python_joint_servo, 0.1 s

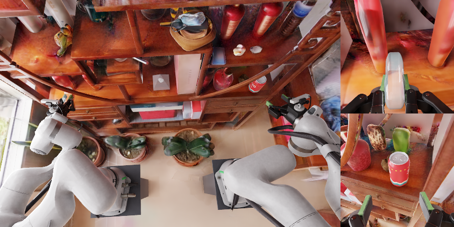R joints 20 -63 -103 -168 -5 168 -96, 338 -530 139, 83 30 -47, 34 -94 0, 83. L joints -47 -95 111 -153 -30 202 139, 456 545 61, 92 -12 -37, -13 -99 1, 30. Camera -38 1 1122, 32 -1 -95, -6 -100 -1
right.servo_j([0.342, -1.100, -1.790, -2.932, -0.085, 2.926, -1.678])
right.gripper.move(0.083)
left.servo_j([-0.824, -1.662, 1.945, -2.666, -0.518, 3.527, 2.434])
left.gripper.move(0.030)

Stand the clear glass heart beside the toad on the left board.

right.gripper.move(0.082)
left.servo_j([-0.826, -1.648, 1.938, -2.671, -0.523, 3.526, 2.425])
left.gripper.move(0.000)
